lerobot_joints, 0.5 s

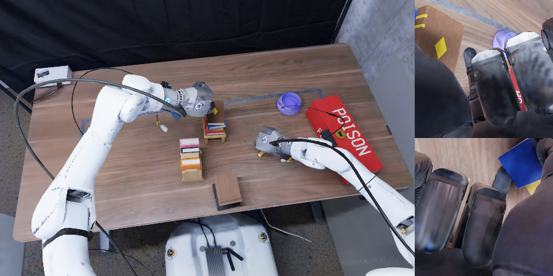R joints -47 -55 -27 -105 -75 28 24, 524 -238 17, 29 -36 -88, -78 -62 -1, 29, tips -52 -146 238, -49 -185 239, -25 -147 137, -3 -149 134, 15 -155 126. L joints -3 35 49 -89 127 -57 41, 647 17 242, 81 -14 -57, -17 -99 0, 79, tips -83 121 228, -86 216 227, -35 153 129, -16 156 127, 5 164 120. Camera 117 77 1038, 43 -8 -90, -18 -98 0
{"right_j1.pos": -46.6, "right_j2.pos": -55.1, "right_j3.pos": -26.9, "right_j4.pos": -105.2, "right_j5.pos": -74.7, "right_j6.pos": 28.4, "right_j7.pos": 24.0, "right_grip.pos": 31, "right_thumb_x.pos": -51.9, "right_thumb_y.pos": -146.3, "right_thumb_z.pos": 238.4, "right_index_x.pos": -49.3, "right_index_y.pos": -185.3, "right_index_z.pos": 239.4, "right_middle_x.pos": -24.5, "right_middle_y.pos": -146.5, "right_middle_z.pos": 136.7, "right_ring_x.pos": -3.3, "right_ring_y.pos": -148.8, "right_ring_z.pos": 133.8, "right_little_x.pos": 14.9, "right_little_y.pos": -154.9, "right_little_z.pos": 126.1, "left_j1.pos": -2.8, "left_j2.pos": 34.8, "left_j3.pos": 49.0, "left_j4.pos": -88.6, "left_j5.pos": 127.4, "left_j6.pos": -56.6, "left_j7.pos": 41.3, "left_grip.pos": 84, "left_thumb_x.pos": -83.5, "left_thumb_y.pos": 121.1, "left_thumb_z.pos": 227.7, "left_index_x.pos": -85.7, "left_index_y.pos": 215.7, "left_index_z.pos": 226.9, "left_middle_x.pos": -34.6, "left_middle_y.pos": 152.9, "left_middle_z.pos": 128.6, "left_ring_x.pos": -15.7, "left_ring_y.pos": 155.6, "left_ring_z.pos": 126.9, "left_little_x.pos": 5.1, "left_little_y.pos": 163.9, "left_little_z.pos": 119.7}

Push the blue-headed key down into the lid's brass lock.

{"right_j1.pos": -46.8, "right_j2.pos": -55.0, "right_j3.pos": -26.9, "right_j4.pos": -105.3, "right_j5.pos": -74.7, "right_j6.pos": 28.4, "right_j7.pos": 23.9, "right_grip.pos": 19, "right_thumb_x.pos": -52.0, "right_thumb_y.pos": -146.2, "right_thumb_z.pos": 238.4, "right_index_x.pos": -49.6, "right_index_y.pos": -186.1, "right_index_z.pos": 239.6, "right_middle_x.pos": -24.5, "right_middle_y.pos": -146.6, "right_middle_z.pos": 136.6, "right_ring_x.pos": -3.3, "right_ring_y.pos": -148.8, "right_ring_z.pos": 133.8, "right_little_x.pos": 14.9, "right_little_y.pos": -154.9, "right_little_z.pos": 126.1, "left_j1.pos": -2.8, "left_j2.pos": 34.8, "left_j3.pos": 49.0, "left_j4.pos": -88.6, "left_j5.pos": 127.4, "left_j6.pos": -56.6, "left_j7.pos": 41.3, "left_grip.pos": 87, "left_thumb_x.pos": -83.5, "left_thumb_y.pos": 121.3, "left_thumb_z.pos": 227.7, "left_index_x.pos": -85.5, "left_index_y.pos": 215.4, "left_index_z.pos": 227.0, "left_middle_x.pos": -34.6, "left_middle_y.pos": 152.9, "left_middle_z.pos": 128.6, "left_ring_x.pos": -15.7, "left_ring_y.pos": 155.6, "left_ring_z.pos": 126.9, "left_little_x.pos": 5.1, "left_little_y.pos": 163.9, "left_little_z.pos": 119.7}
